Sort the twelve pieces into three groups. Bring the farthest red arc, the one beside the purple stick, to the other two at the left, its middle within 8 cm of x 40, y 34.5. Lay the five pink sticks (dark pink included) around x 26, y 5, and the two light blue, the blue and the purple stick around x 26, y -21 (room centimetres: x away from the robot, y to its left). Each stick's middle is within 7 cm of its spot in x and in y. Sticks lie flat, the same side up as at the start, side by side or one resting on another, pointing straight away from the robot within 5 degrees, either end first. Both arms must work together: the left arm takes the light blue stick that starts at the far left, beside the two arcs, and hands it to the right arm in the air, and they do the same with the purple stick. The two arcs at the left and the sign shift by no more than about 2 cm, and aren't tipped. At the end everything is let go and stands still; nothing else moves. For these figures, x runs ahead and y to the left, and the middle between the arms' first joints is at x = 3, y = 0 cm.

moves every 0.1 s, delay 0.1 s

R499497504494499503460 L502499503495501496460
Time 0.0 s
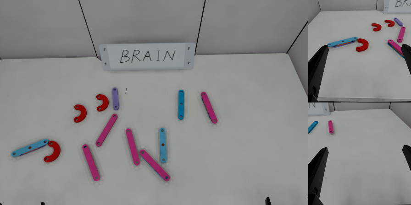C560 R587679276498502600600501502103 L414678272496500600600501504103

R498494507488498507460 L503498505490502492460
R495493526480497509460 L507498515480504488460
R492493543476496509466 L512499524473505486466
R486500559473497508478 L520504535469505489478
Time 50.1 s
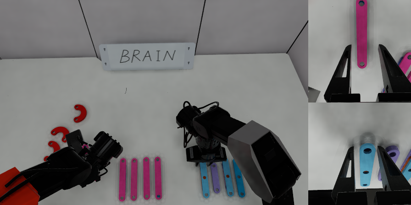C560 R538711307500599488600500502030 L449697306479588543590500544036

L499501498
L499501497
L499501497
L499500498
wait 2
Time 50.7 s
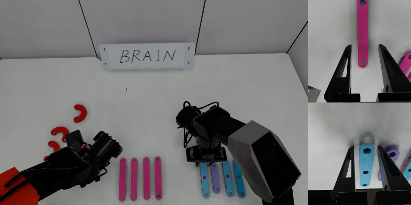C560 R538711307501599488600500502030 L449697305479589542590500544036

hold
R499495502 L498506500
R498491503501500501500 L495512500499500501500
R498480505503500502500 L491525501497499502500
R499471504504500502500 L489536503496499503500
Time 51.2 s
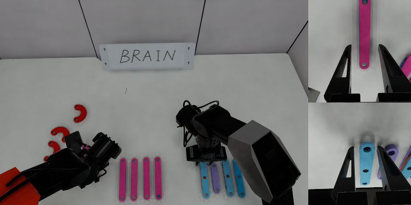C560 R538710307501599488600500502030 L448699305480589542589499545036

R512464496507500501507 L492535506498500503500
R526464487509501500507 L497529508499500501500
R537472481512501500500 L500518508
R541481483515501500500 L500512506500500500500
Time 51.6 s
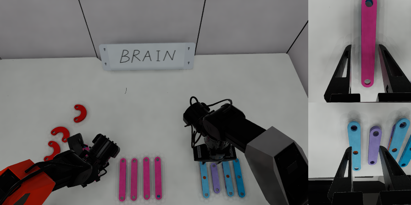C560 R544699305501600496600499503036 L446710308479589541589500545036

R541489485518501500500 L500508504501501500473
R539493488520501501500 L500506502500501500473
R537494490520501501500 L500502501500500500485
R536495493519501501500 L500501501500500500490
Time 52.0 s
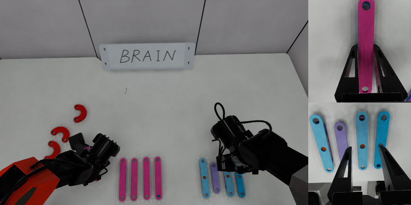C560 R559697301501598519600498502036 L446712309480588542589499545020

R530495496516501501500 L502491503501500499490
R526495498513502501500 L503482505502500499490
R517494502510500501500 L501475503501500500490
R511494503507499501500 L498471499500500501490
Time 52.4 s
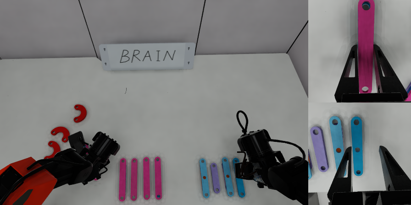C560 R570696301500593537600499502036 L446708309480589542590500545020

R505496503504499501500 L499481499
R502498501 L501491502
L501497502
hold
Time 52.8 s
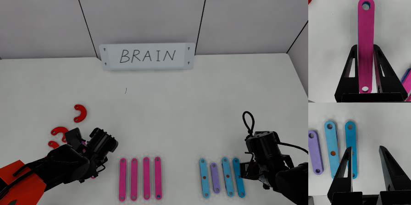C560 R572695302500591542600499503036 L446703309479589541590500545020

hold
hold
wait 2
L508499496500503500490
L516498492500506499490
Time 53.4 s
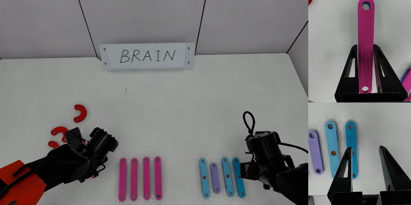C560 R572695302499591542600500503036 L447702309479588542590500544020

L532495483500513499490
L543493476500519499490
L551495471500524500490
L551498470500525500490
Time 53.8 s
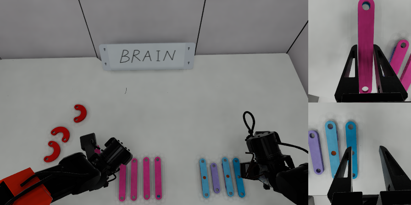C560 R572695302499591542600500503036 L459701303488588545596500527020

L537513475499519501490
L522526480497512503490
L508527489498505503490
L504520497
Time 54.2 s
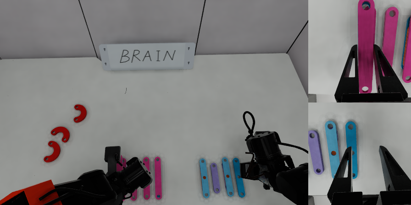C560 R572695302499591542600500503036 L472704296497588547600500506020

L502511501500500500514
L502506501500500499510
L501503500500500499507
L500502500
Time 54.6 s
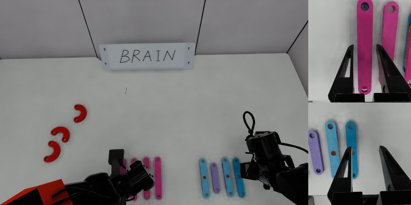C560 R572695302499591542600500503036 L474708296498588547600500505030

L499502500
L499502500
L499502499
hold
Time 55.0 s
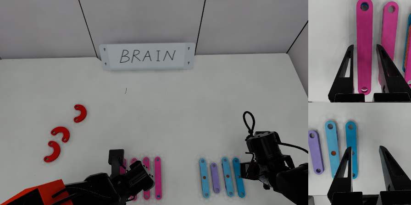C560 R572695302499591542600500503036 L474708296498588547600499505030

hold
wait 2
L503488502501500499500
L506476504501500497500
L510455502503500495507
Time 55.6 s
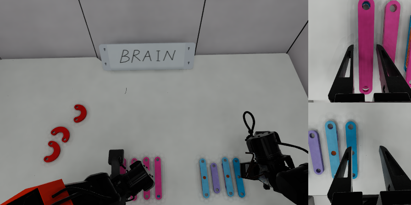C560 R572695302499591542600500503036 L474707296498589546600500505030

L511439498504501494507
L503455486502501497500
L492479476499500502500
L490495481498500504500
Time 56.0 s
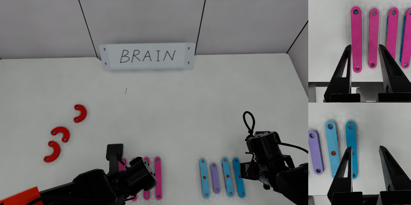C560 R572695302499591542600500503036 L475691291499588547600499504036

L497497493
L500498500
L499498500
L499498500
L500498501
L500498500
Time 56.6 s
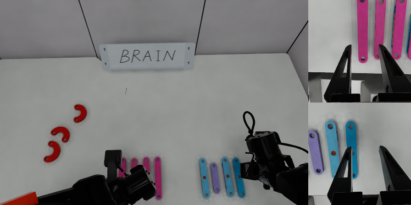C560 R572695302499591542600500503036 L474691289498589546600501504036

hold
hold
hold
hold
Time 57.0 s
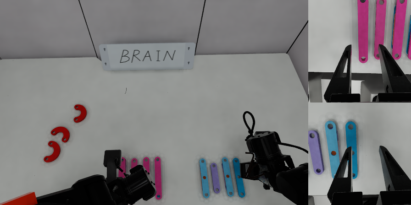C560 R572695302499591542600500503036 L474691289498589546600500504036

hold
hold
hold
hold
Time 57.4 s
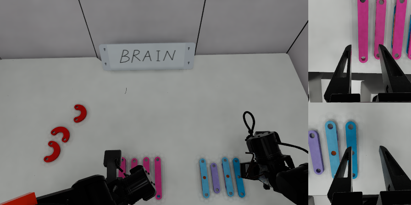C560 R572695302499591542600500503036 L474691289498589546600501504036

hold
hold
hold
hold
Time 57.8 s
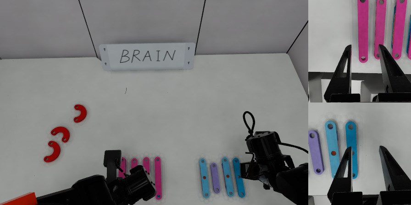C560 R572695302499591542600500503036 L474691289498589546600501504036

done
